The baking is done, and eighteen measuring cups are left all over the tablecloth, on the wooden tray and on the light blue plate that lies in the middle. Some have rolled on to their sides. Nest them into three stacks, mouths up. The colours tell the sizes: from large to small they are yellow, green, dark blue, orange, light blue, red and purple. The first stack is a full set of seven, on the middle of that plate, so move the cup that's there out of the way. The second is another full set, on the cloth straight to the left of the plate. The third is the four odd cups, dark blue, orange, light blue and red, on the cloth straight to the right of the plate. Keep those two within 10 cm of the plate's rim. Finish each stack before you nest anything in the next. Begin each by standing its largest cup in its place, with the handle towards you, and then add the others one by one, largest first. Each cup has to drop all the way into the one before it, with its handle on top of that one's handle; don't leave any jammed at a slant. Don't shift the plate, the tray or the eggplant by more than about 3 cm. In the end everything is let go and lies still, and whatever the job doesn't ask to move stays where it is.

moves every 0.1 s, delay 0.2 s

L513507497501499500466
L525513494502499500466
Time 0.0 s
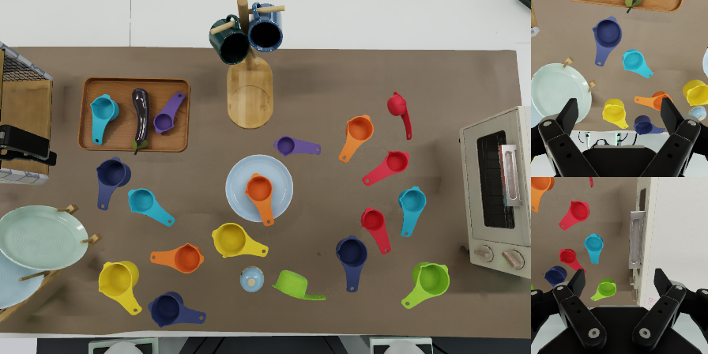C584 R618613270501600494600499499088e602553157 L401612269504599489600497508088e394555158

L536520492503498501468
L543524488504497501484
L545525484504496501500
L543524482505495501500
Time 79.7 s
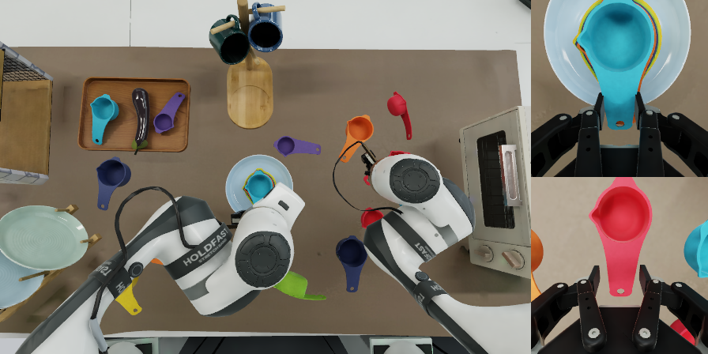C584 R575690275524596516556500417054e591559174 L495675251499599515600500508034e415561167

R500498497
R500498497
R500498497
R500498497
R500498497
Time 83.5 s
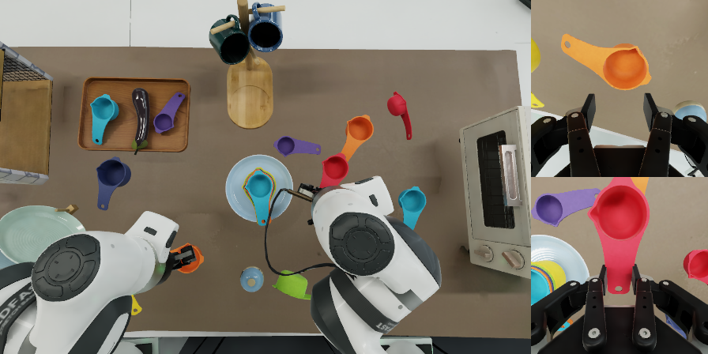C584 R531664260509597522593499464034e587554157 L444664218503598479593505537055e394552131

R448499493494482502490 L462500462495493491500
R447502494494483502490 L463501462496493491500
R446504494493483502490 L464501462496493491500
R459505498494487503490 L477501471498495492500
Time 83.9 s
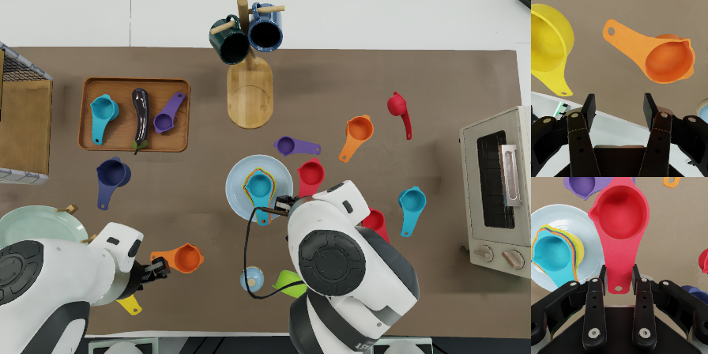C584 R518662255506598521598499480034e585554156 L431664209508596472590505543055e390553123

R461507499494488503490 L480501473498495492500
R465508500494488503490 L483502475499495493500
R465508499494489502490 L483503476499495493500
R470507500494491502490 L488502480500497493500
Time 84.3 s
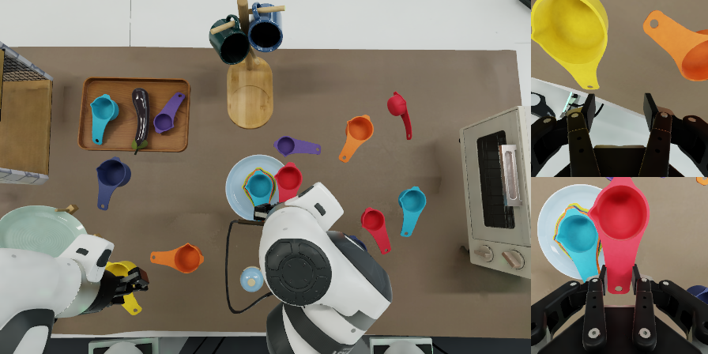C584 R508662252503598520600498492034e583555159 L421665202513594467588505548055e388554116

R473509501495492502490 L490503482500497494500
R477511502495492502490 L492504484501498494500
R479513502495493502490 L493505485501498495500
R481513503495493502490 L493505486501498495500
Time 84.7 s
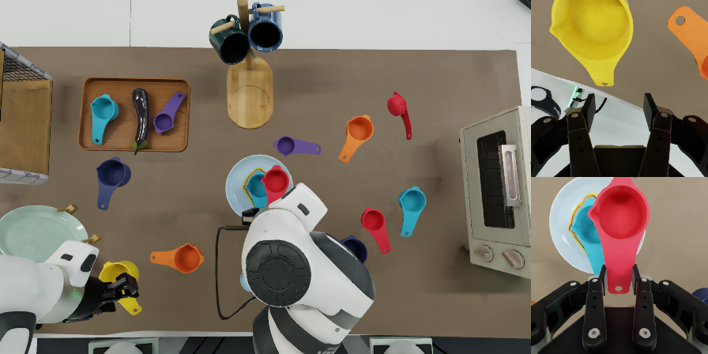C584 R502663251502598518600498499034e581556161 L417665198516592465586504551055e387555114

R481512504496493503490 L493505486501498495500
R481511504496494503490 L493505487502498495500
R481510505496494503490 L493504487502499495500
R480510505497494503490 L494504487502499496500
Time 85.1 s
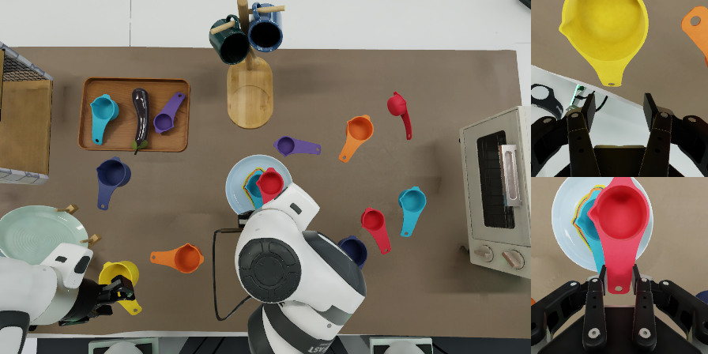C584 R500665250502599517600497504034e580557163 L414667196519591463585504553055e387555113

R482509506497495503490 L496503489503499496500
R484507506497496503490 L498502491503500497500
R485506507497496503490 L499501492503500497500
R486505507498497503490 L500501493503500497500
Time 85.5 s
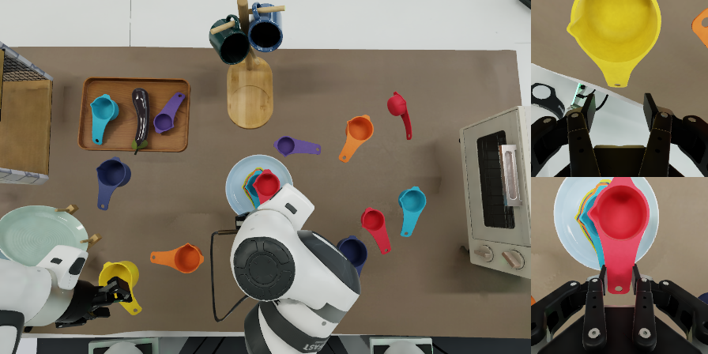C584 R499667249502599516600497506034e579557164 L412668195521590462584504554055e387555112

R487505507498497503490 L500501493503500497500
R487505507498497503490 L500501493503500497500
R488505506498497503490 L501500494503500498500
R491505505498498503490 L502499496503500498500
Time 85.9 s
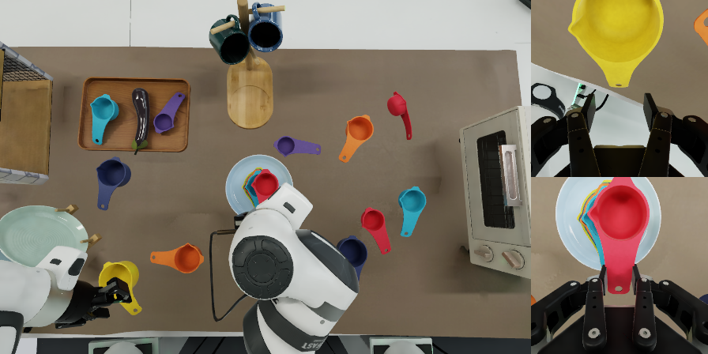C584 R498667250501599516600497508034e578558165 L412668194521590462584503554055e387556111

R495503503 L503499498503500498500
L504499500
R501498500 L504500502
R503497499 L503501503
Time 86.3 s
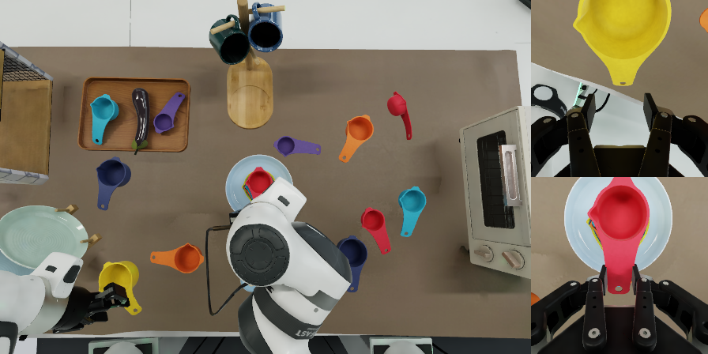C584 R495669251499599514600500510034e577559167 L412667192522591465584500554055e387557107

R504497499 L502502503
R504498499 L501502503
R504498499 L500502502
R503498498 L500502502
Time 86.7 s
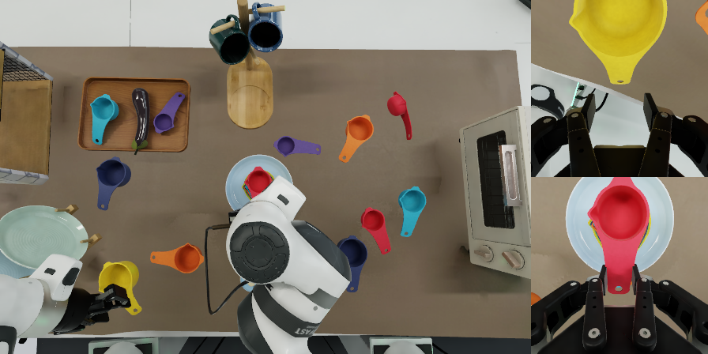C584 R495669251498599513600500510034e577559168 L412667193523591466584499554055e387558106

R502498497 L500502501
R502498497 L500502501
R502498497
R503500497
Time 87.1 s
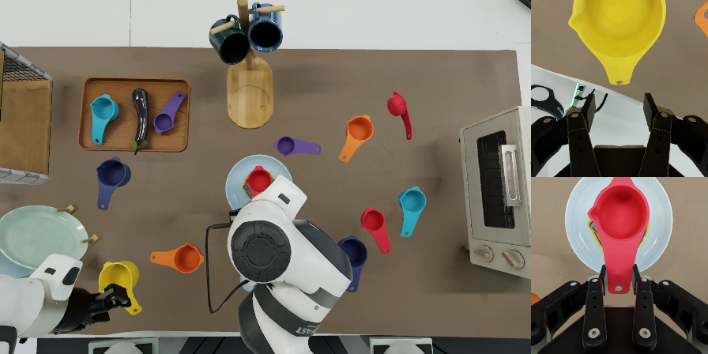C584 R495668251498599514600500510034e577559168 L412668193523591466584499554055e387558106

R503501497
R502501498
L500498502
L500497502
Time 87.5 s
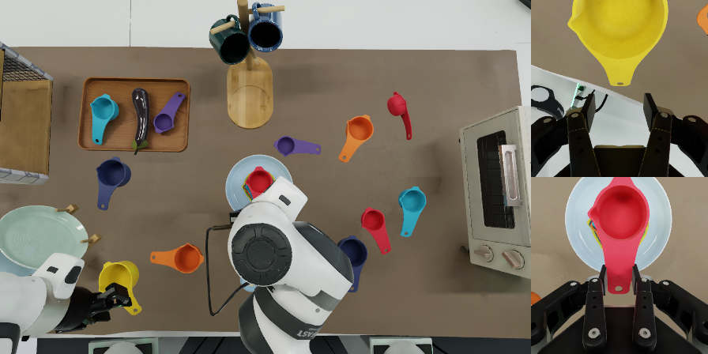C584 R495668251499599514600500510034e578559167 L412668193523591465584500554055e387557107

L500497502
L500497502
L500498501
hold
hold
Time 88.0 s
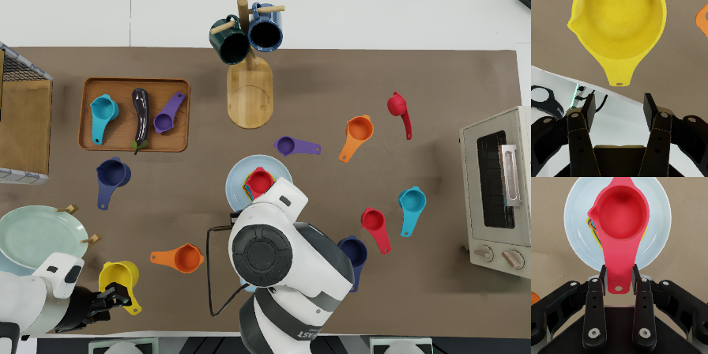C584 R495668251499599514600500510034e578559167 L412668193523591465584499554055e387557107

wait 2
R500500499
R500501497
R500504497499499500490
R500507497
R500506499
R500508500
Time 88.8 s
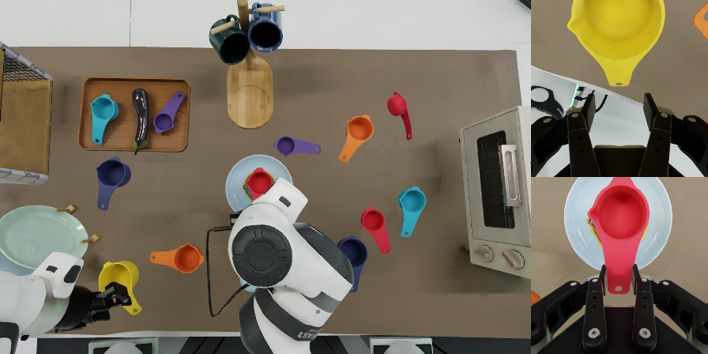C584 R495669250499599513600500510034e578559167 L412668193523591465584499554055e387557107

R500510500
R499510501
R499512501
R498513502
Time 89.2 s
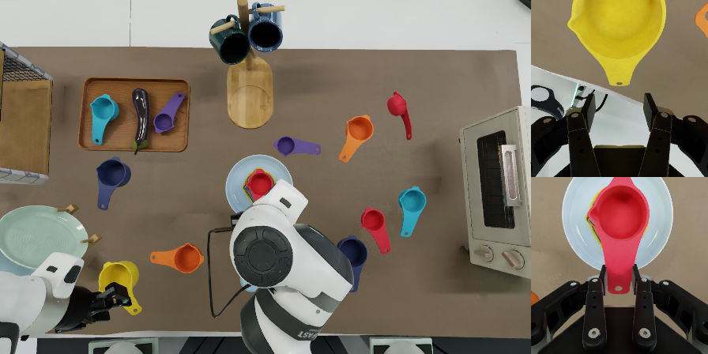C584 R496670249499599513599500510034e578559167 L412668193523591465584499554055e387557107

R498512503
R498513504
R498515504
R498514504
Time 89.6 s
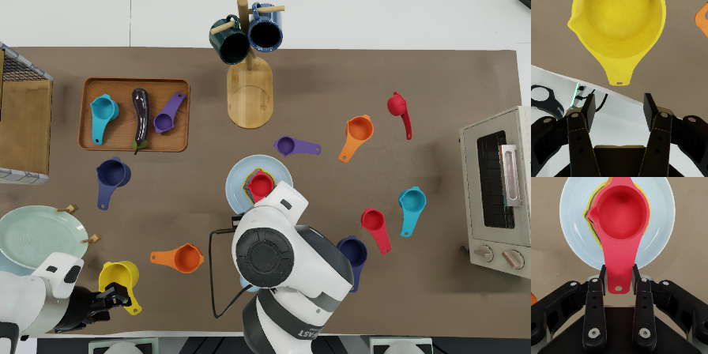C584 R496671249498599513599500510034e578559167 L412668193523591465584499554055e387557107

R498512505
R498510505
R498508505
R498507505
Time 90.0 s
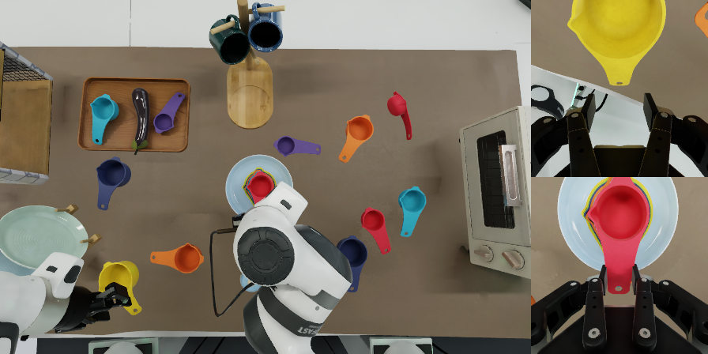C584 R496673249498599513599501510034e577559168 L412668193523591465584499554055e387557107

R499507505
R499506505
R499506505
R499506505
R498504504
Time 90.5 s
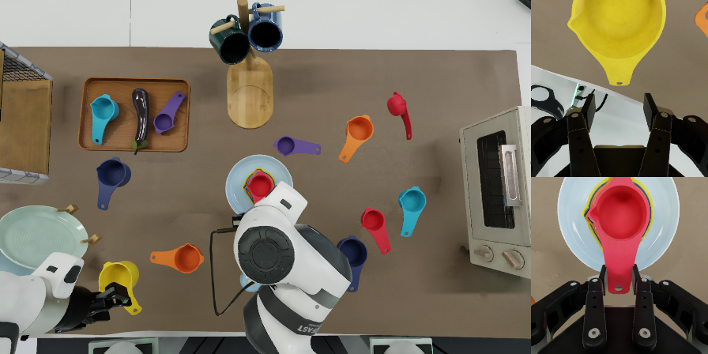C584 R496674249498599512599501511034e577560168 L412668193523591465584499554055e387557107

R498499504
R499500502
hold
hold
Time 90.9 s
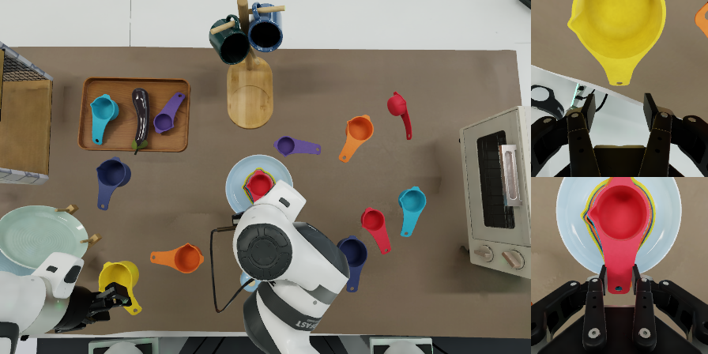C584 R495675250498599513599501511034e577560169 L412668193523591465584499554055e387557107

hold
hold
hold
hold
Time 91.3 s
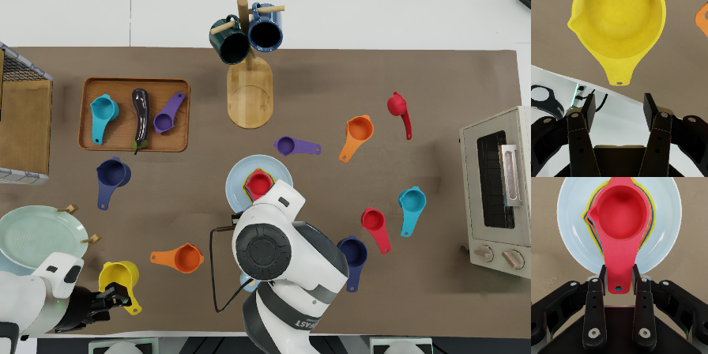C584 R495675250498599513599500511034e576560169 L412668193523591465584499554055e387557107

R501499500500501499520
R501499500500501499520
R501486499500500500520
R501474498500499500513
R506468505500491500500
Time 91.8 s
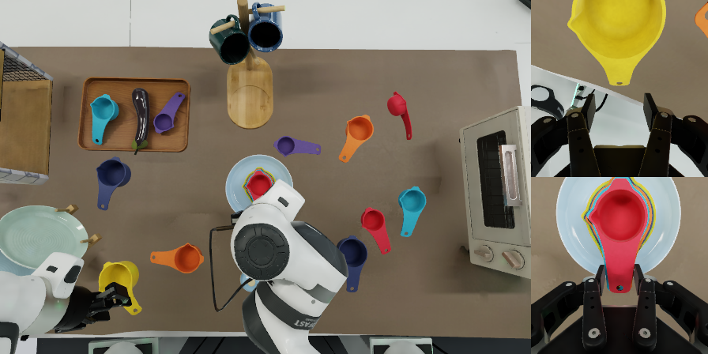C584 R495675250499599513599500510053e576560169 L412668193523591465584499554055e387557107

R512466510501482500500
R520474516501476501500
R526482520500473502500
R527489521499473502500
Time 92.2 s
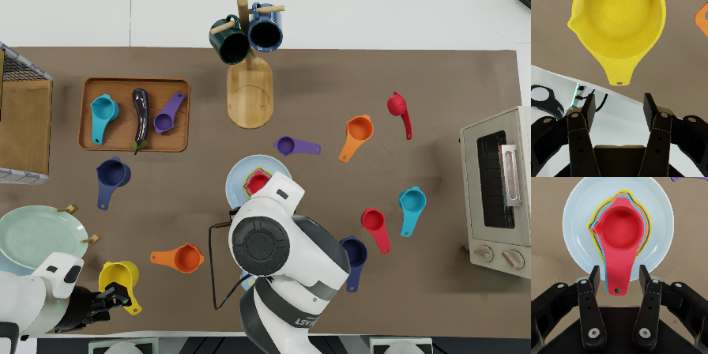C584 R497670255499599515598498522054e577560170 L412668193523591465584499554055e387557107

R525493522499472503500
R522496522500472504500
R519499523500471505500
R518502524500472505500
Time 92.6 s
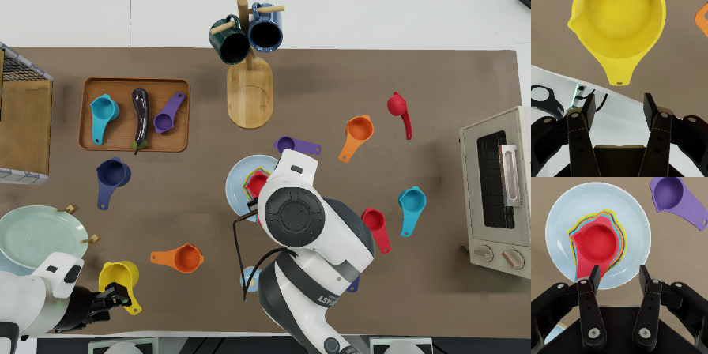C584 R505669263497599514590497544054e580560171 L412668193523591465584499554055e387557107

R517504524500472505500
R516504525500472505500
R515503526499471505500
R514502527499471506500
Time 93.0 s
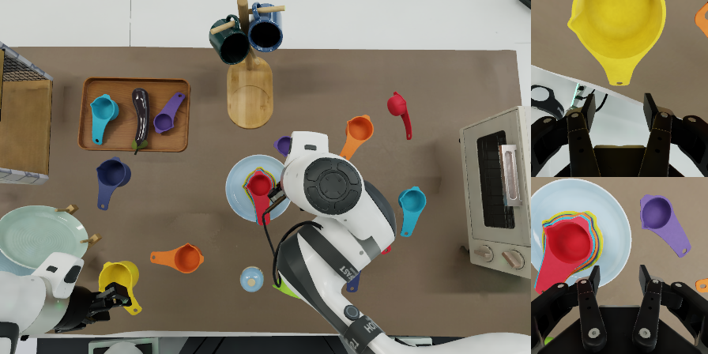C584 R513671271493599513575497567054e582561174 L412668193523591465584499554055e387557107

R513501528499472506500
R513502527500472506500
R512502526499472506500
R505499516499479506500
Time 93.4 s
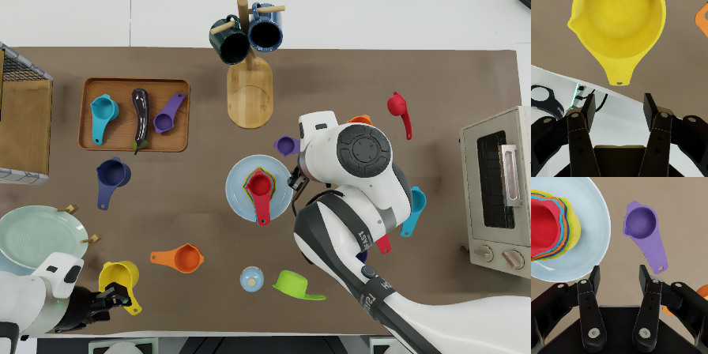C584 R521674282488599510551498586054e585564181 L412668193523591465584499554055e387557107

R503498514498481506500
R502497512498482505500
R502496511498482505500
R500495508499486505500
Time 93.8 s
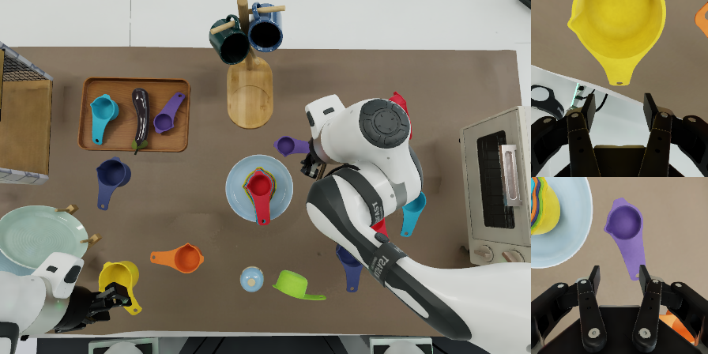C584 R525677288486599507535498594054e587567186 L412668193523591465584499554055e387557107

R499496505499487506500
R497497503498488505500
R497496501498489505500
R496496502498490505500
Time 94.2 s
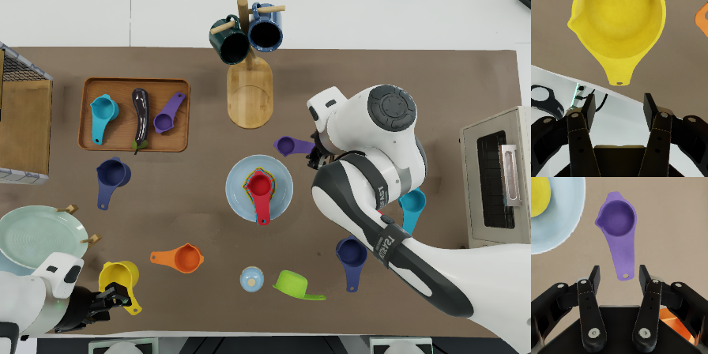C584 R528679292485599505523498597054e588570189 L412668193523591465584499554055e387557107

R496496502499490506500
R497496502499490506500
R497495501499490505500
R496493500499492505500
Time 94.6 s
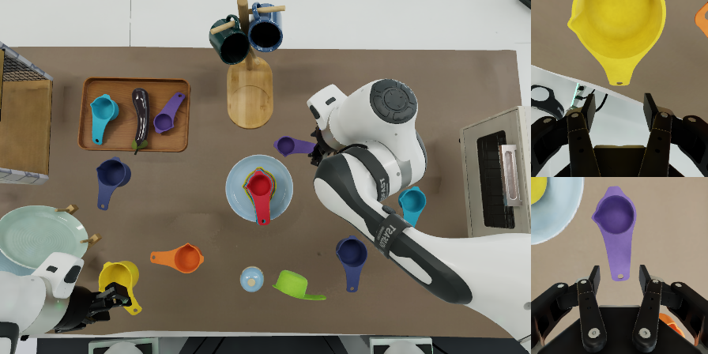C584 R529681293485599504515499599054e588572192 L412668193523591465584499554055e387557107

R494491498499494505500
R493489496499496505500
R493488495498496505500
R493488495498497505500
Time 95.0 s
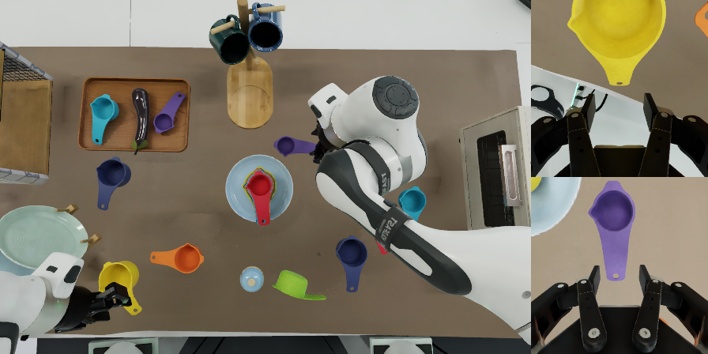C584 R530683295484599503511499599054e589573193 L412668193523591465584499554055e387557107

R494488495499497505500
R495490496499497504500
R498493496
R500495496
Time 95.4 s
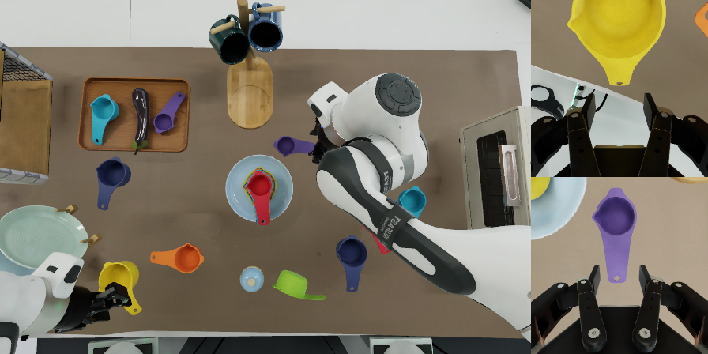C584 R528681294480598501509500600054e590573193 L412668193523591465584499554055e387557107

R500497497
R501497497
R501498498
R501499498
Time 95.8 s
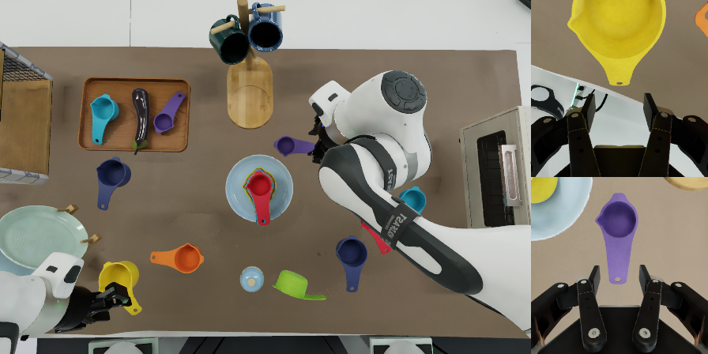C584 R528680294479598501507501600054e590573193 L412668193523591465584499554055e387557107

R501500498
R501501498
R501501498
R501501498
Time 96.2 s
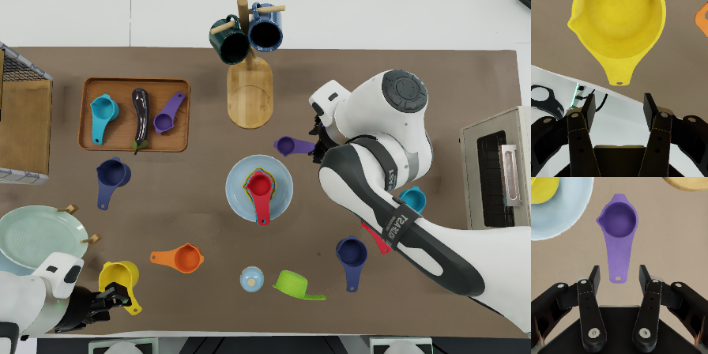C584 R528680294479598500507501600054e590573193 L412668193523591465584499554055e387557107

R501501498
hold
hold
hold
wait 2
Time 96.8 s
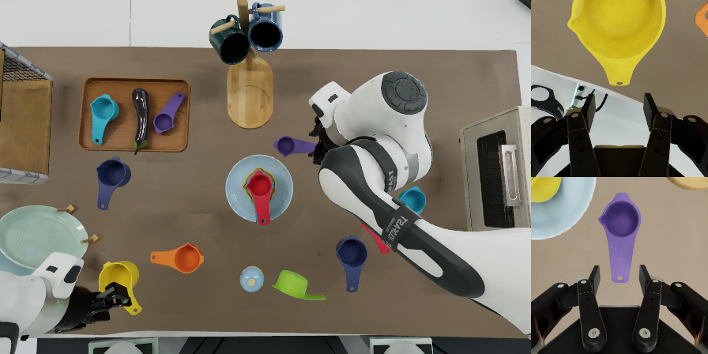C584 R528680293480598500507501600054e590573192 L412668193523591465584499554055e387557107

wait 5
R497509502
R496515502
R495520502
R495518503
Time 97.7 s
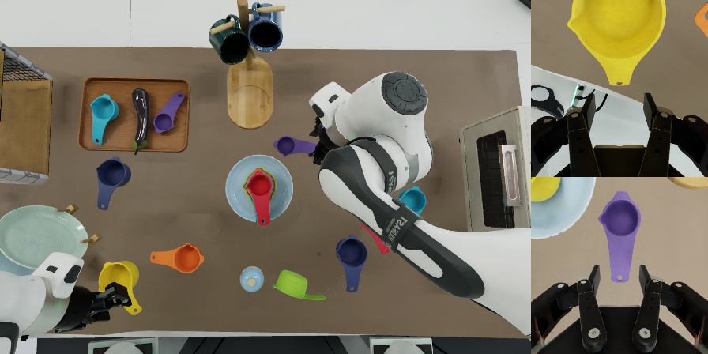C584 R528680293480598501507501600054e590572192 L412668193523591465584499554055e387557107

R495518504
R495517505
R495516506
R495516506
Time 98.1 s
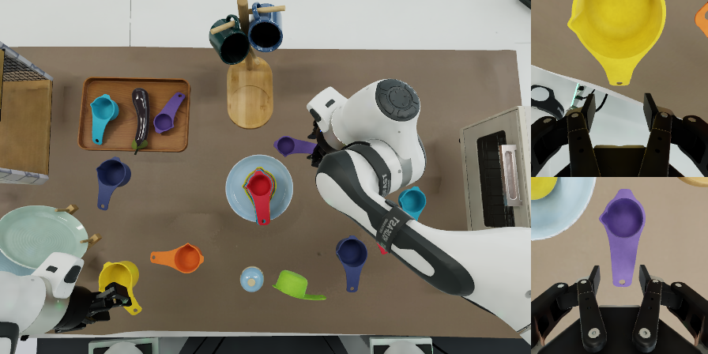C584 R528684292480598501507501600054e590573193 L412668193523591465584499554055e387557107

R495516506
R495516506
R495515506
R496512506
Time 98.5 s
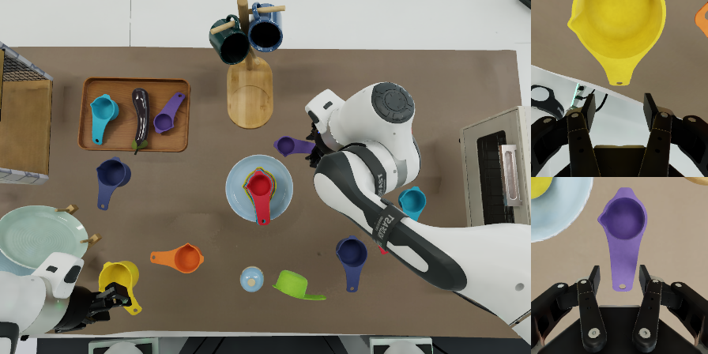C584 R527687292479598500507501600054e589574194 L412668193523591465584499554055e387557107

R497509506
R498507506
R498506506
R498506506
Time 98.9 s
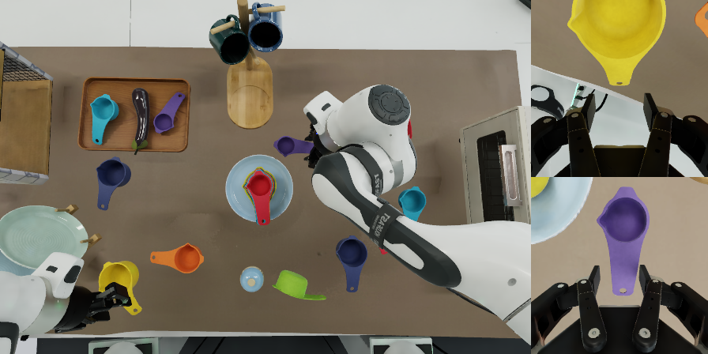C584 R527688292479598500507501600054e589575195 L412668193523591465584499554055e387557107

R498504506
R498502505
R498500504
R499499502
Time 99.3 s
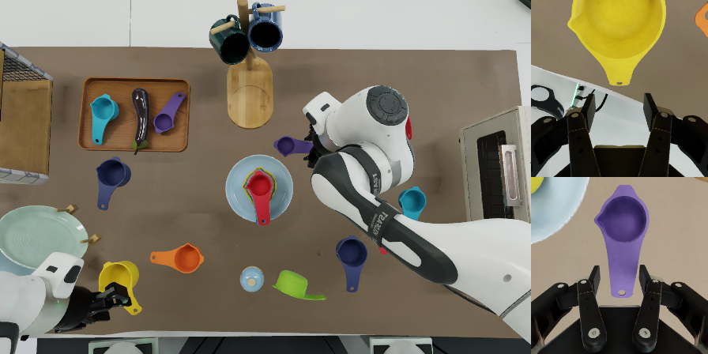C584 R526690293479598500507501600054e589576196 L412668193523591465584499554055e387557107

hold
hold
R500499498
R500499498
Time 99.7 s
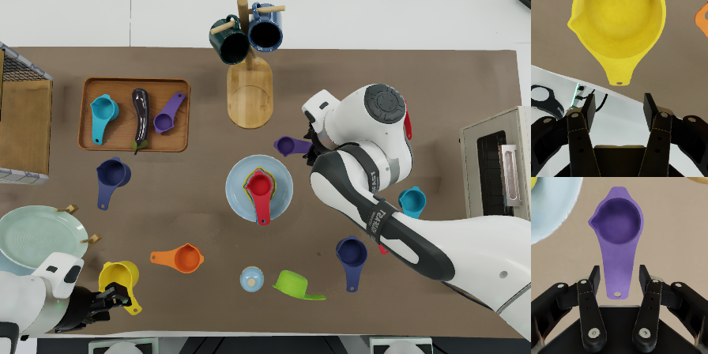C584 R526690294480598501508500600054e589577197 L412668193523591465584499554055e387557107

R501499498
R501499498
R502500499
R502500499
R502500499
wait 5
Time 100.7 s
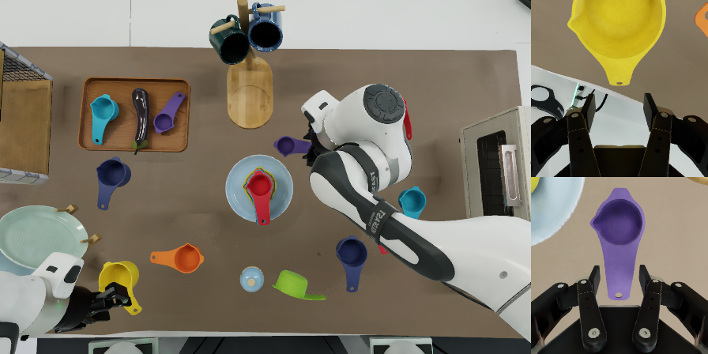C584 R526690294480598501507501600054e589577197 L412668193523591465584499554055e387557107

hold
hold
hold
R499499499500500500460
R500499499500500500460
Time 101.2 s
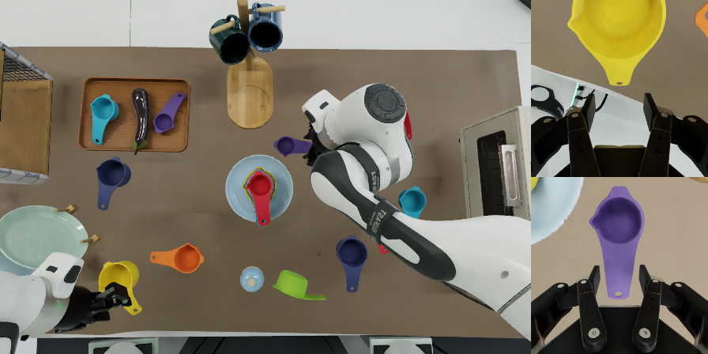C584 R526690294480598501508501600054e589577197 L412668193523591465584499554055e387557107

R500498500500500500460
R501498500500500500464
R501486500500501500465
R500474499500502500465
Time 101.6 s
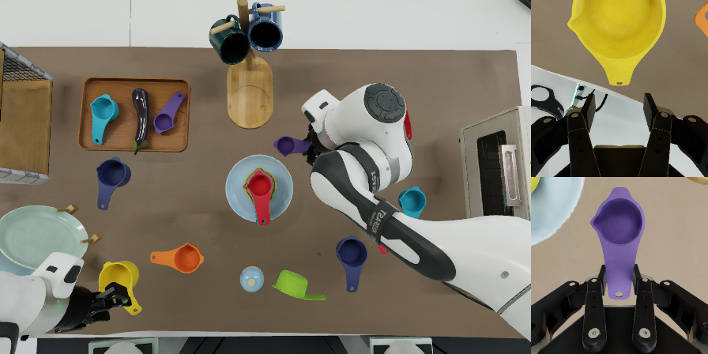C584 R526690294480598501507501600035e589577196 L412668193523591465584499554055e387557107

R498463495500510499465
R495457491500517499490
R490459482500523499490
R486464474500525498490
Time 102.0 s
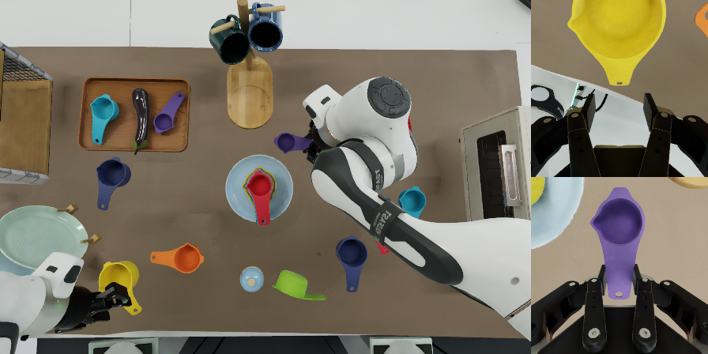C584 R526684295480598501512501599035e589575195 L412668193523591465584499554055e387557107

R483472466500526498490
R483478461500527498490
R484482460500527498490
R485484461501527498490
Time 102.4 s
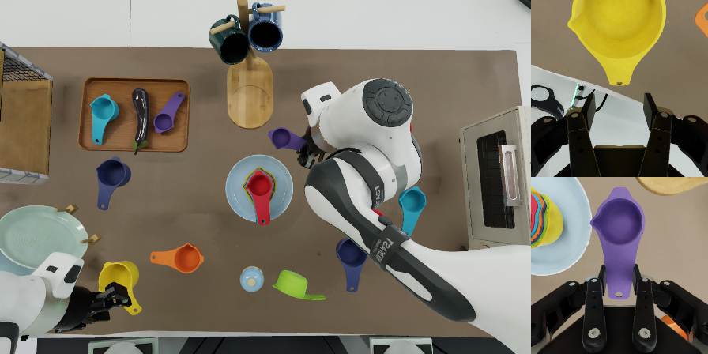C584 R520673290482598505537502593035e587569188 L412668193523591465584499554055e387557107

R485486463502527498490
R485488464502527498490
R484489465502527499490
R484490465502527499490
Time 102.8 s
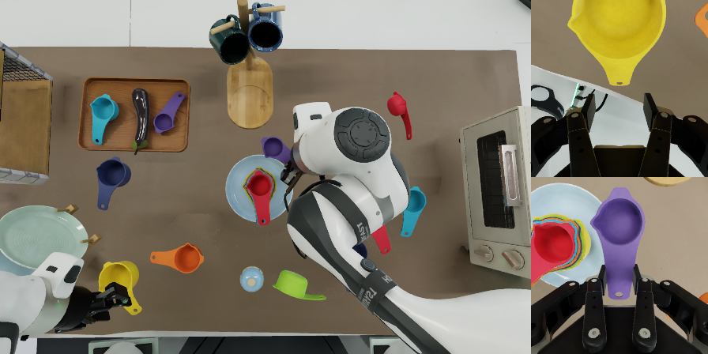C584 R512669278487599508563502577035e583564180 L412668193523591465584499554055e387557107

R484490466503527499490
R484491465502527499490
R484492464502527499490
R484493464501527499490
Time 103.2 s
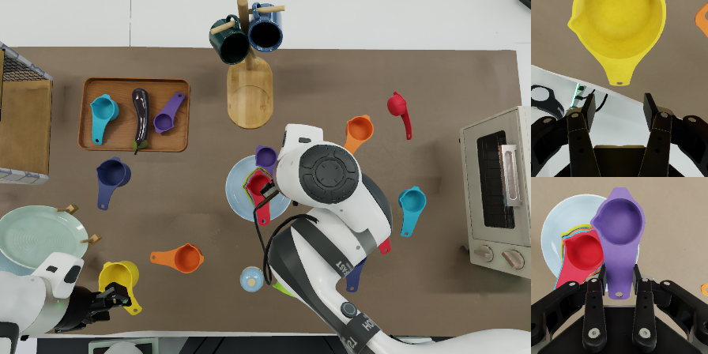C584 R505666269491599511582501557035e581561174 L412668193523591465584499554055e387557107

R492494473501519499490
R493496476501517499490
R495499479501516500490
R495500479501516500490
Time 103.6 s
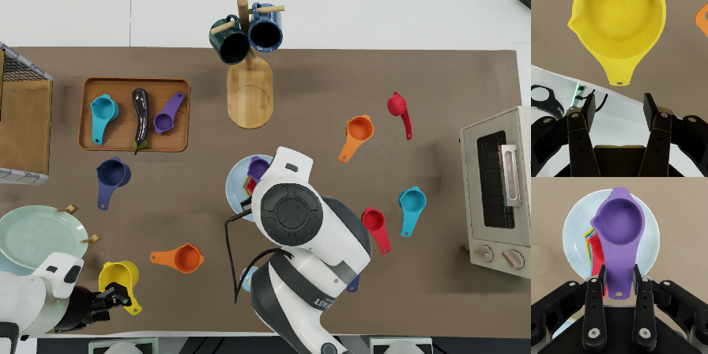C584 R499665261494599513592501539035e579560170 L412668193523591465584499554055e387557107

R497500482501512500490
R500503485501510499490
R502504488501510499490
R503505490501509500490
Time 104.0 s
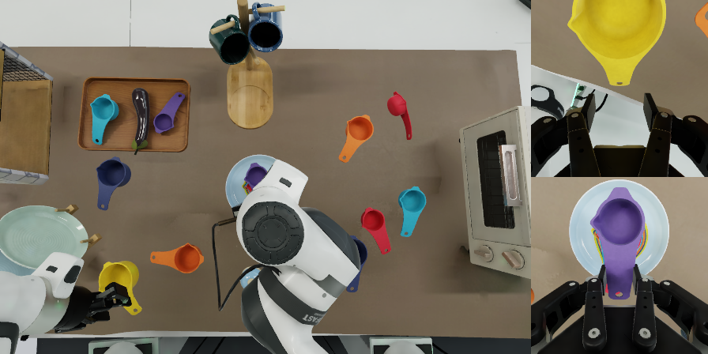C584 R495666256496599513597500524035e578560169 L412668193523591465584499554055e387557107

R502506491501508500490
R501507491501508500490
R500508492501508500490
R499508492501507500490
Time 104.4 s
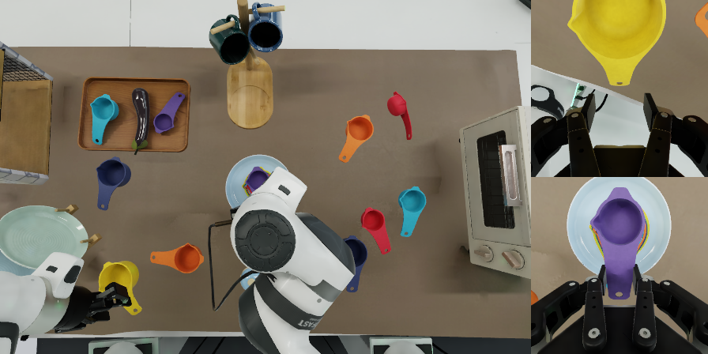C584 R495667254498599513599500517035e577560169 L412668193523591465584499554055e387557107

R499506494501505500490
R500505497501503501490
R500504498
R501503499
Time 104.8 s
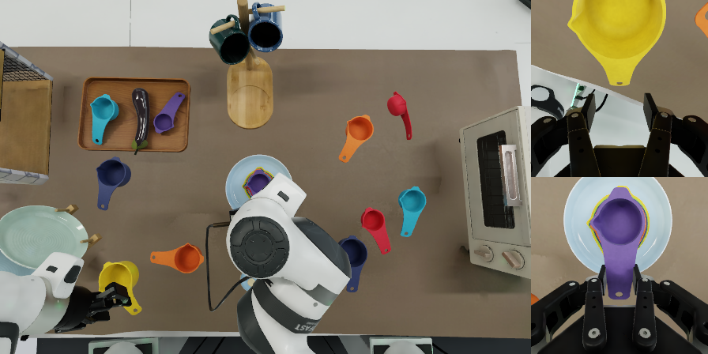C584 R495669252499599513599499510035e577560168 L412668193523591465584500554055e387557107

R500503499
R499503498
R499503498
R498501498
